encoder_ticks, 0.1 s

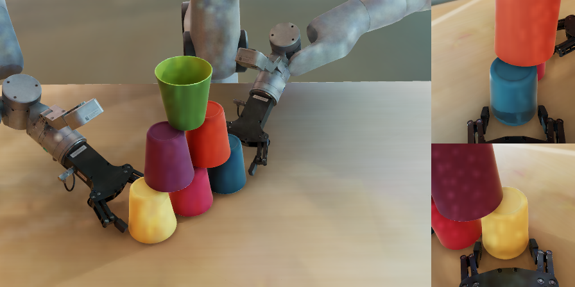R joints 52 56 -92 -80 63 -13 21, 498 -143 20, 52 74 -43, 82 -57 0, 70. L joints -20 44 76 -113 -47 7 38, 390 21 20, 78 -44 -44, -49 -87 0, 70. Camera 985 -29 556, -77 2 -64, 3 100 0
2640,2681,1003,1142,2766,1905,2288,70,1815,2549,2907,762,1511,2125,2481,70

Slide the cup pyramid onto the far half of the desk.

2643,2670,1004,1150,2767,1908,2287,70,1811,2540,2906,772,1511,2125,2477,70
